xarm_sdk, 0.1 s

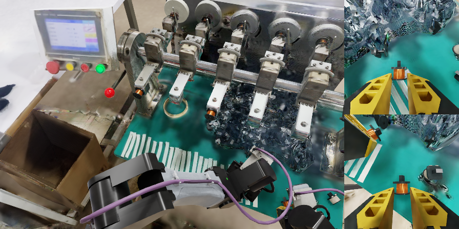R 182 -151 14, 60 21 -77, 34 -94 2, 25. L 262 -44 19, 53 -36 -77, -55 -84 1, 24. Camera -1 81 754, 50 18 -85, 19 -98 -9
right.set_servo_cartesian([182.1, -150.6, 14.0, 178.7, -39.7, 20.9])
right.set_gripper_position(232)
left.set_servo_cartesian([262.2, -44.2, 19.0, 179.0, -39.8, -32.6])
left.set_gripper_position(217)

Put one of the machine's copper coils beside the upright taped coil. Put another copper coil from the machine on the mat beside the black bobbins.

right.set_servo_cartesian([179.3, -152.0, 11.0, 179.2, -39.0, 21.8])
right.set_gripper_position(0)
left.set_servo_cartesian([257.7, -46.3, 9.3, 180.3, -38.5, -34.9])
left.set_gripper_position(0)
